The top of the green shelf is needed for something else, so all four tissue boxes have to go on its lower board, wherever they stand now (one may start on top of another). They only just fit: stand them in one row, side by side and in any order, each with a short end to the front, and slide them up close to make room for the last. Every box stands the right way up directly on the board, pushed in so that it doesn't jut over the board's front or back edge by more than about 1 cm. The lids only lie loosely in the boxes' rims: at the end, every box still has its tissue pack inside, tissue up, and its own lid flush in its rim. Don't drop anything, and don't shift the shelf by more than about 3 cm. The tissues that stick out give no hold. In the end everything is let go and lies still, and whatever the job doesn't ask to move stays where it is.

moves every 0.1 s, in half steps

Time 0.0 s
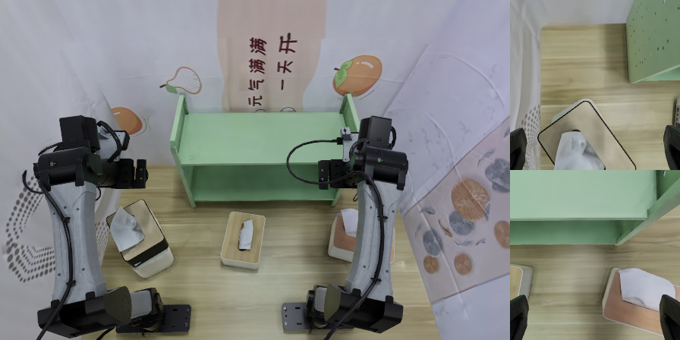C555 R561660353499588548600500502098 L423658353500586550600500501098

R494506505506512498500
R488512510510526497500
R444538502516532497500
R410550495523536499500
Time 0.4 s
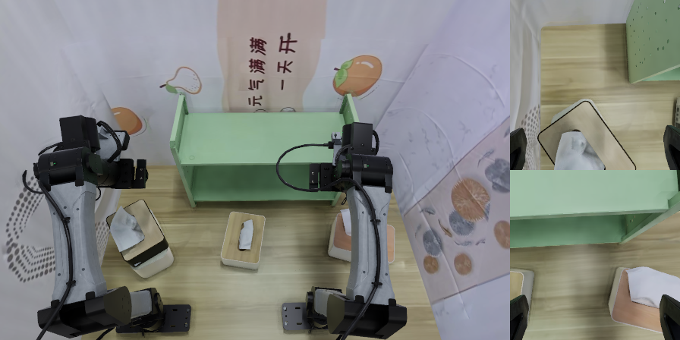C555 R554666352503588548600498497098 L423658353500586550600500501098

R390560488527534501488
R396554491529536504488
R401554497531536506485
R397556498531534508491
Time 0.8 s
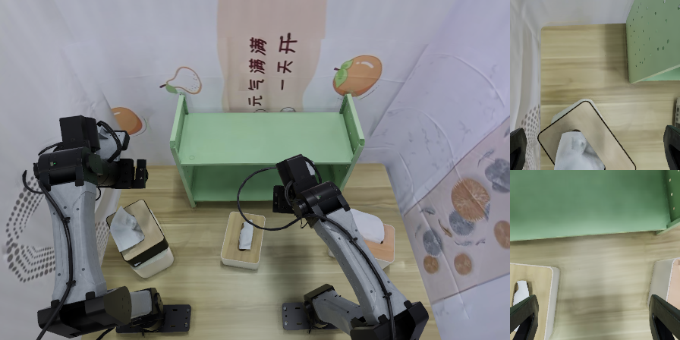C555 R532680347506585553600497494081 L423658353500586550600500501098

R388562494535532510486
R380564494537532513490
R373572495540534516487
R370572497542536519492
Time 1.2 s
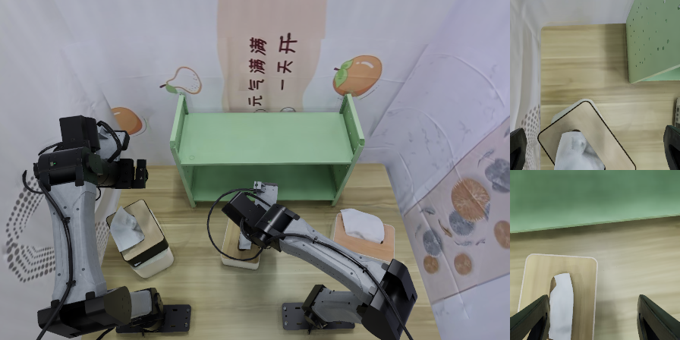C555 R510694341507579561600499490064 L423658353500586550600500501098

R367576491544534521500
R365580488545530520500
R403566487531516506500
R444548489516504494500
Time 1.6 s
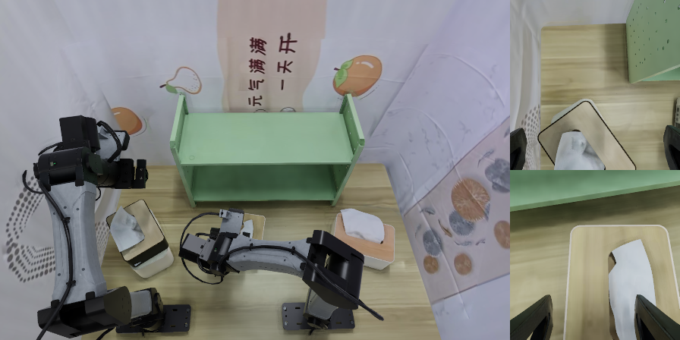C555 R490712336510572569599500486062 L423658353500586550600500501098

R478506502512502495500
R491482508512502498500
R495478509510502499500
R498482510509502498500
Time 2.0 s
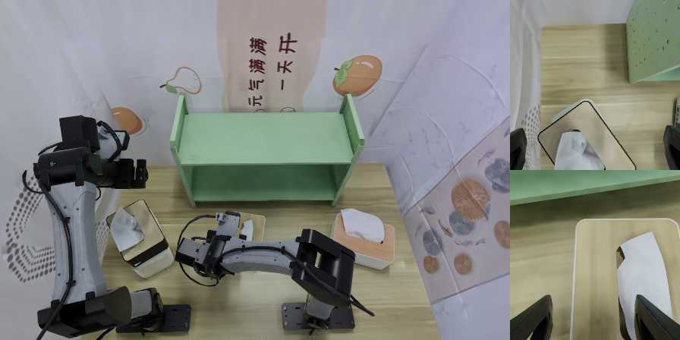C555 R488713336510571570599500485062 L423658353500586550600500501098

R499484508509502498500
R499484508509502498500
R500486506509502498500
R501492504506502498500
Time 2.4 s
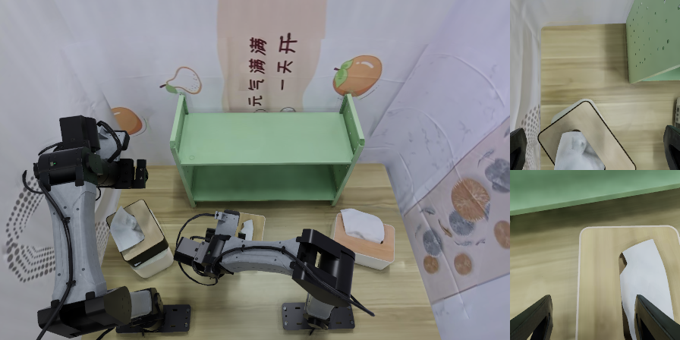C555 R487711337510568572599502484062 L423658353500586550600500501098

hold
hold
R503502497
hold
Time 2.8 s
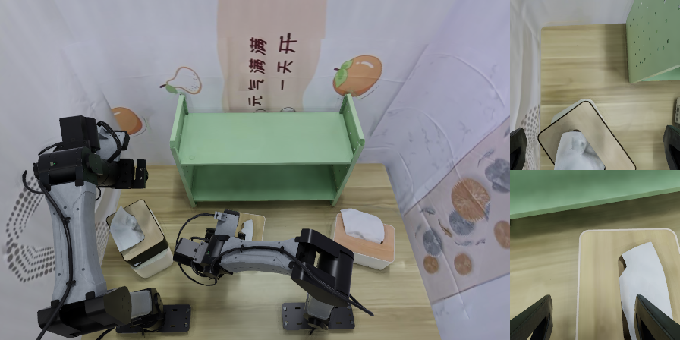C555 R488711337511567573599501484062 L423658353500586550600500501098

hold
hold
hold
R498520510498498501500
R495540519500496503500
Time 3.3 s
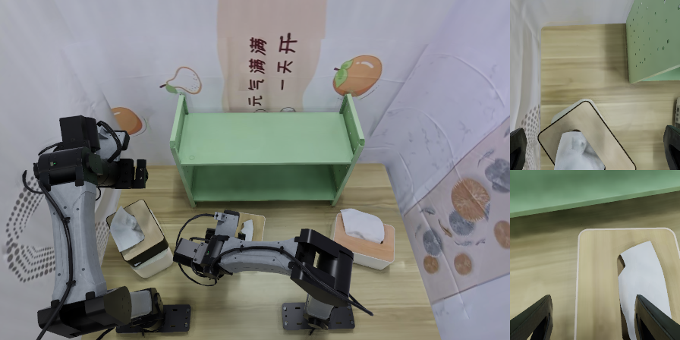C555 R487711337511567573599501484062 L423658353500586550600500501098

R500560518
R506576513
R507566505496498498500
R506554500496500498500
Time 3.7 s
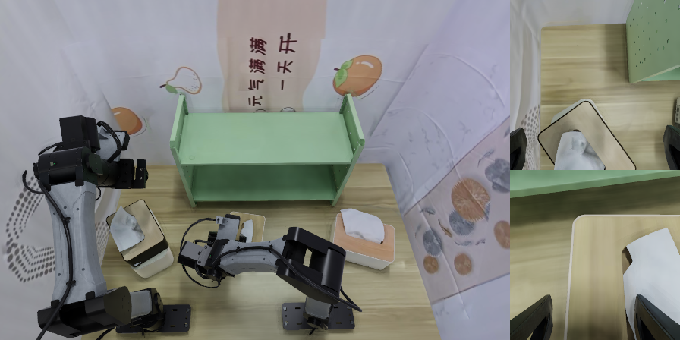C555 R488720338512567573599499485062 L423658353500586550600500501098

R503532500
R507522499
R509516498
R510516499
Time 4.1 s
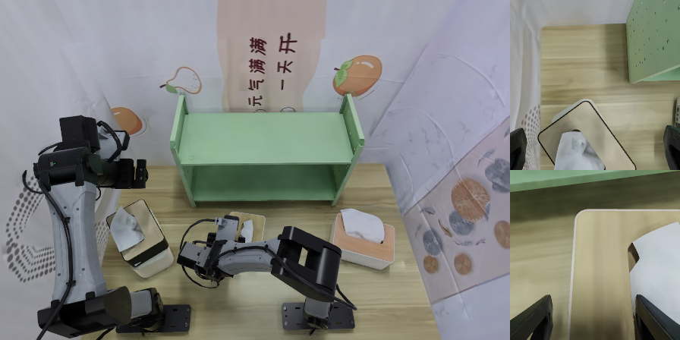C555 R487722339512567573599499485062 L423658353500586550600500501098

R510516499
R512516498
R509512498
R504508499
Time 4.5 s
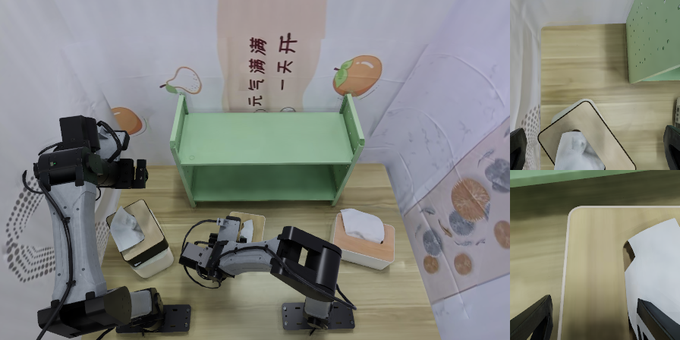C555 R489723339512567573599499485062 L423658353500586550600500501098

R502506499
R500504497
R500504497
hold
hold
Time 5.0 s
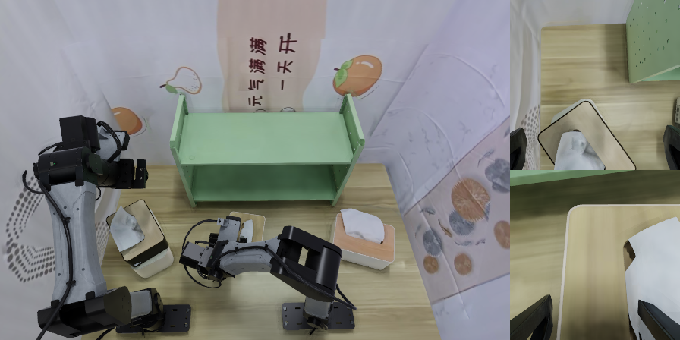C555 R489724339512568573599499485062 L423658353500586550600500501098

R500502497500498500478
R500500497500498500478
R499500498498500501487
hold
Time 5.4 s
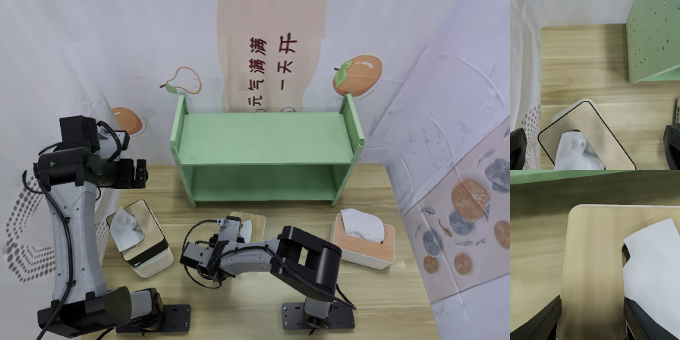C555 R489724339512567573599498486043 L423658353500586550600500501098

hold
hold
R499500498500500503460
hold
hold
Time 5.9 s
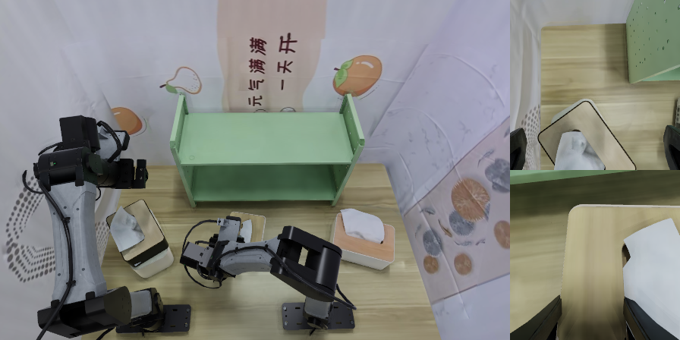C555 R489724339512568573599498485043 L423658353500586550600500501098

hold
hold
R502468499506500500490
R502438499510502499490
R501412502514502498490
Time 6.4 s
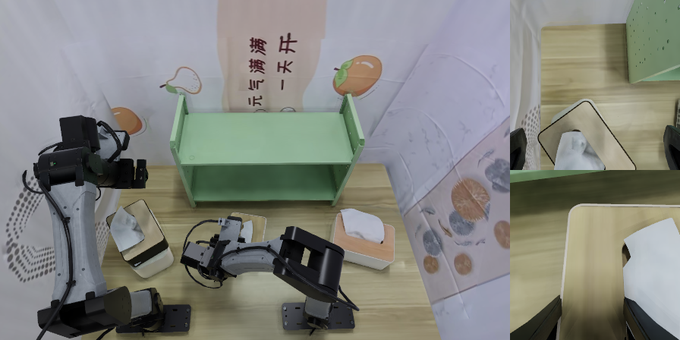C555 R490723337512569571599499485043 L423658353500586550600500501098

R498390507522502498490
R493400516526500497490
R495420519526500497490
R502440522525500492490
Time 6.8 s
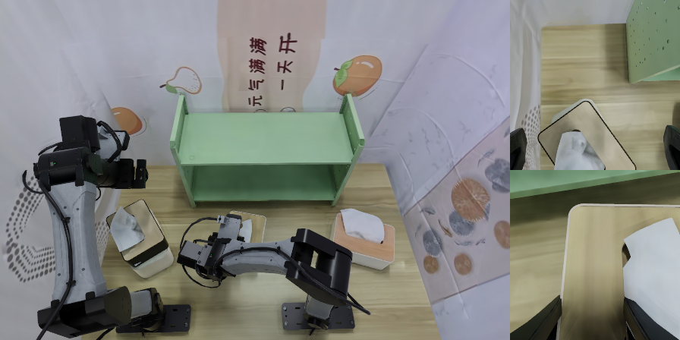C555 R489717336511570571599500484043 L423658353500586550600500501098

R502444522525500492490
R499444524525500495490
R496444524525500495490
R496446524525500495490
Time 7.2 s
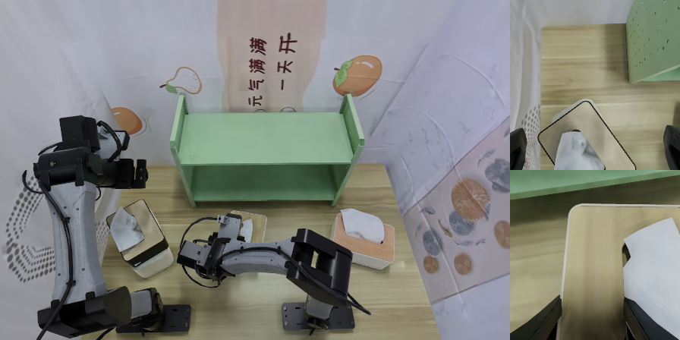C555 R489715336512569571599500484043 L423658353500586550600500501098

R498452523523500496490
R504464520520500496490
R507478515516502494490
R521486509501490489490
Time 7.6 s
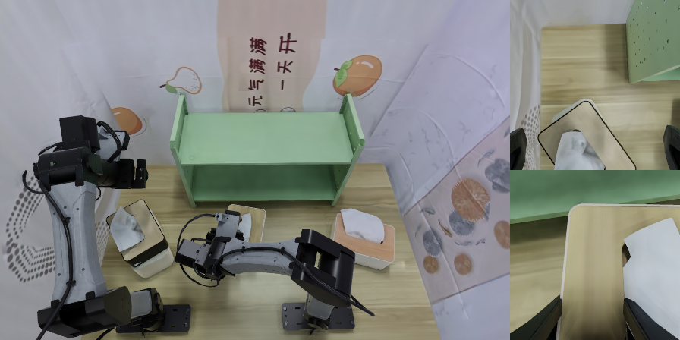C555 R488710338512564576599500485043 L423658353500586550600500501098

R531494503484478484490
R578480505480468483490
R620476506479462484490
R642478501482460484490
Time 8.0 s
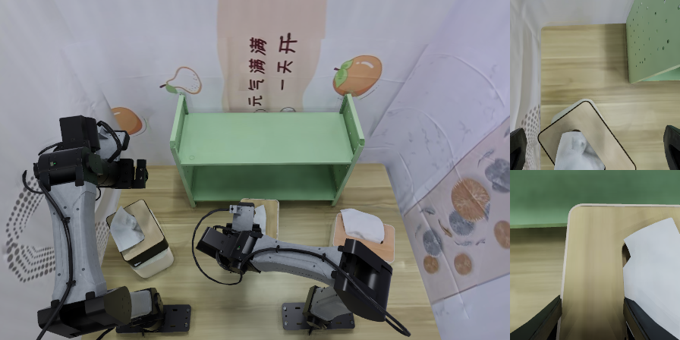C555 R504703340508566575600493495043 L423658353500586550600500501098

R634480497486456486490
R611478498489452491490
R599478500491450495490
R587466510507458499490
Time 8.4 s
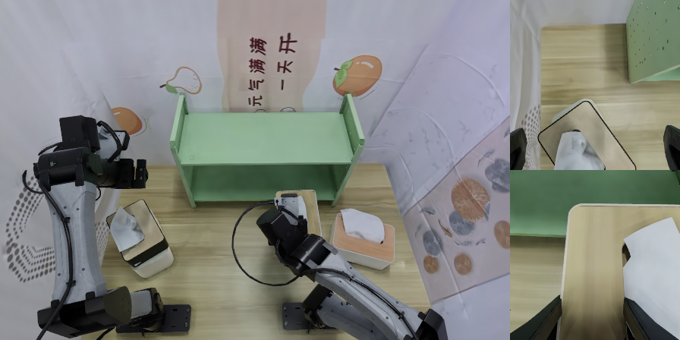C555 R531694342504565576600491503043 L423658353500586550600500501098

R570456522522464505490
R545478520523482509490
R526488522523498515490
R488494526517492517490
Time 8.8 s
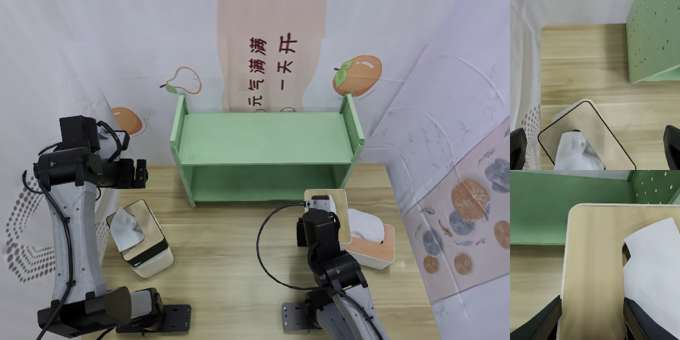C555 R548692340509560579599488498043 L423658353500586550600500501098

R470486530517488520490
R463476534518486519490
R460474533518486519490
R462474532518486519490
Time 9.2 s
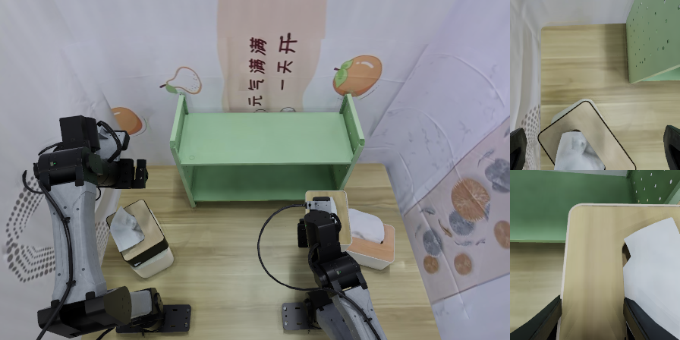C555 R548693340509560579599488497043 L423658353500586550600500501098

R463476534518488519490
R465476532517488517490
R469476529516490516490
R477474525516492513490
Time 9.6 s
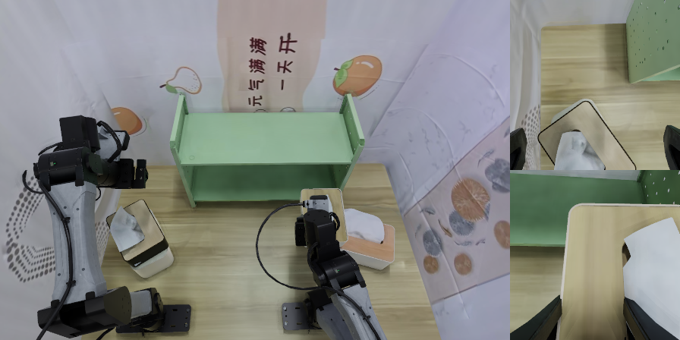C555 R545693342503559581600493502043 L423658353500586550600500501098

R483474520515496511490
R492478515512498508490
R496482511508500504490
R500488506
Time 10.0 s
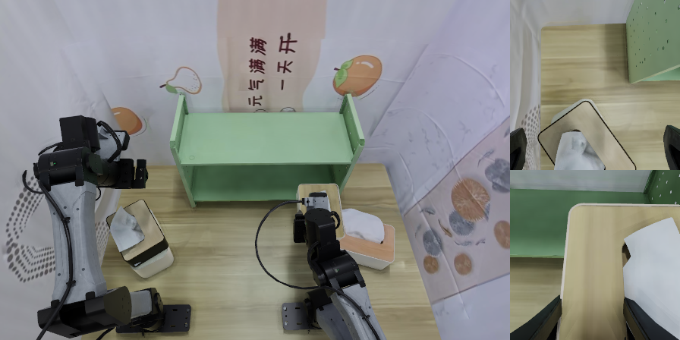C555 R543690344499555583600496503043 L423658353500586550600500501098

R501494502
hold
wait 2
R495486519511500501490
R491472539522498505490
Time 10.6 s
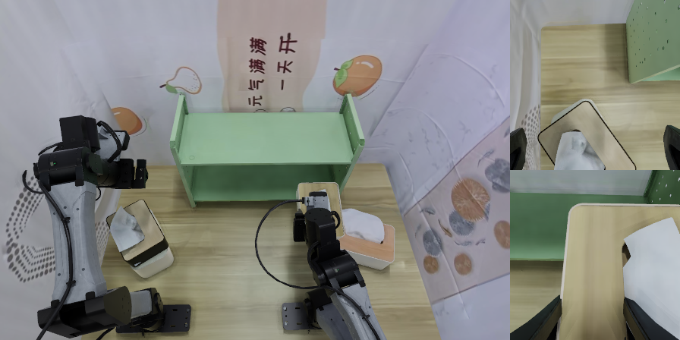C555 R543689345499553585600497503043 L423658353500586550600500501098

R493484563522496505490
R496502576518496503490
R497518578510496499490
R494522570507494499490
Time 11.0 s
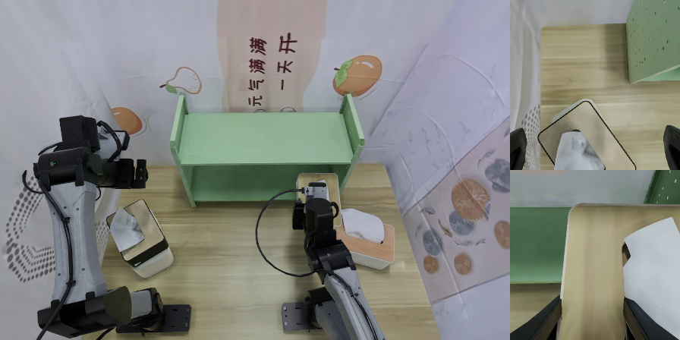C555 R544693355501551586600498501043 L423658353500586550600500501098

R492512565510494499490
R495504559511494501490
R495500559513494500490
R496504561513494500490
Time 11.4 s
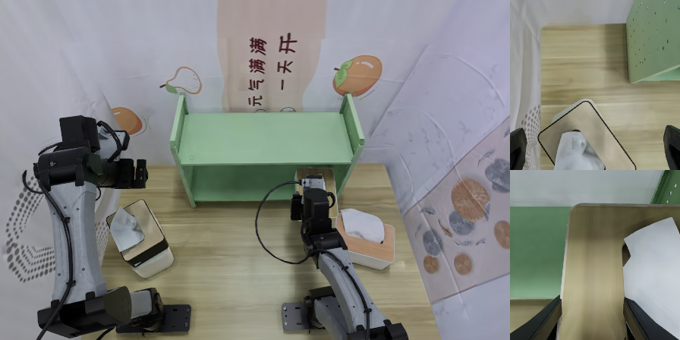C555 R544698364501552586600497501043 L423658353500586550600500501098

R500510560510494499490
R505516559510494499490
R505514546507494499490
R501510533504496499490
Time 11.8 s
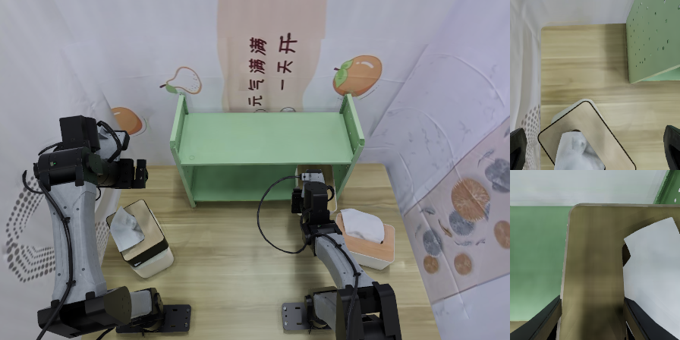C555 R546704372501553585600497500043 L423658353500586550600500501098

R497500521507494499490
R497494518507496499490
R497502513504496499490
R499512508500496500490
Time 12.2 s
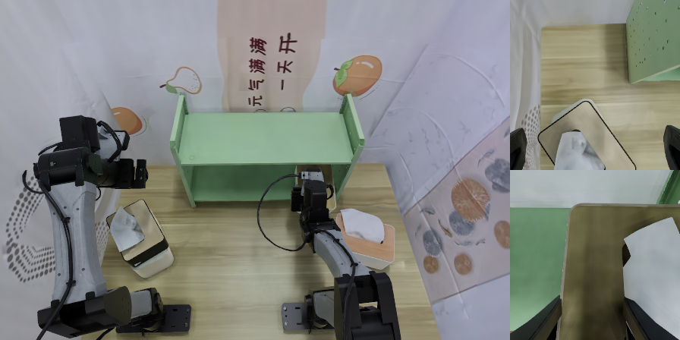C555 R546705374501552585600497501043 L423658353500586550600500501098

R500512506
R498506501
R497504500
R496504498
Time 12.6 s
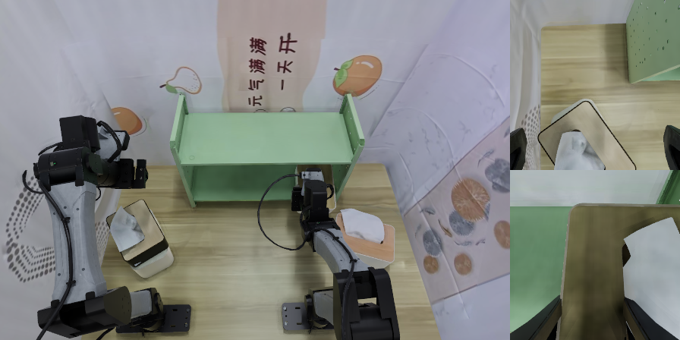C555 R546706374501552585600497500043 L423658353500586550600500501098

R496504498
R496504498
R497504500
R499504498
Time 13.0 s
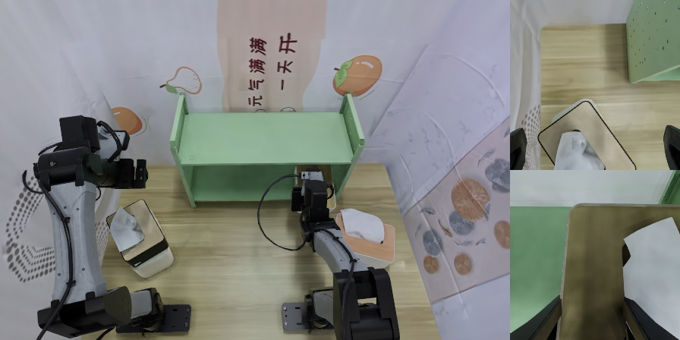C555 R546706374500552585600497502043 L423658353500586550600500501098

R499504498
R499504498
R500504497
R500504497
R500504497
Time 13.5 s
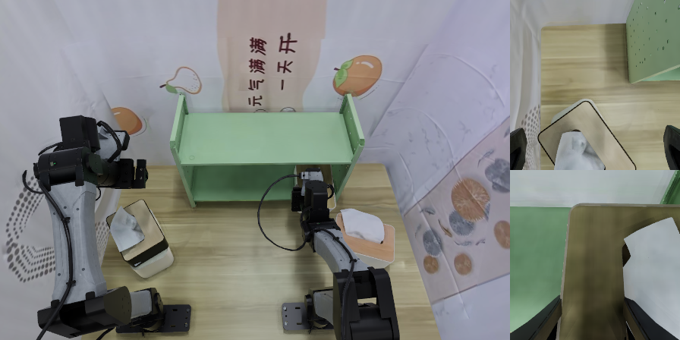C555 R546706374500552586600497502043 L423658353500586550600500501098

R500504497499500498516
R500504497499500498516
R500504497497500500515
R501516492493502501500
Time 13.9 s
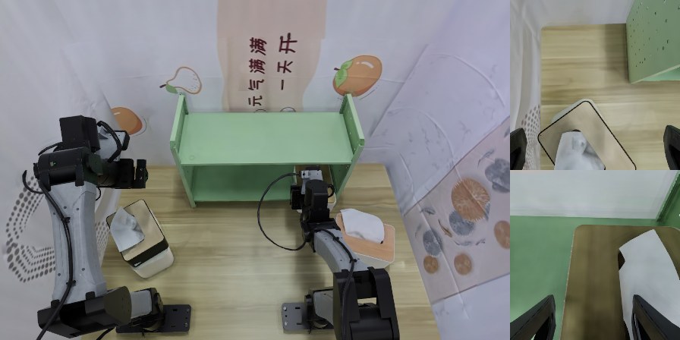C555 R546704376499548588600496503058 L423658353500586550600500501098

R501520489490502501500
R501520489490502501500
R505522481484504500500
R508520475479504500500
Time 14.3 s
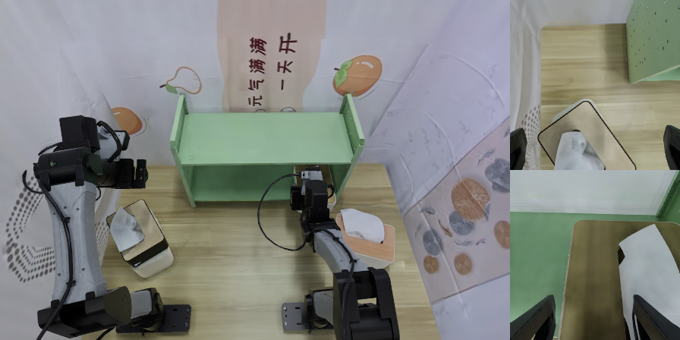C555 R546705375500550587600496502058 L423658353500586550600500501098

R502502443474500501500
R493486414470496502500
R504488387463490505500
R519498377455486509500
